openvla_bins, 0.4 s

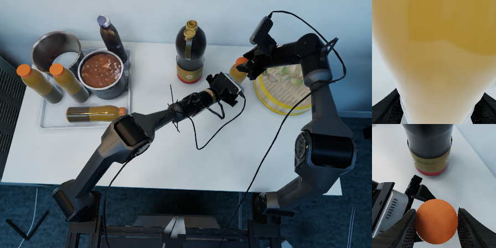R 183 -194 781, -54 -7 84, 52 -81 28, 41. L 175 -149 919, 70 -42 58, 64 73 -25, 60. Camera 895, 1 -32 -95

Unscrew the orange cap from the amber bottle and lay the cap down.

128 126 121 128 127 130 25 128 128 128 128 128 128 52
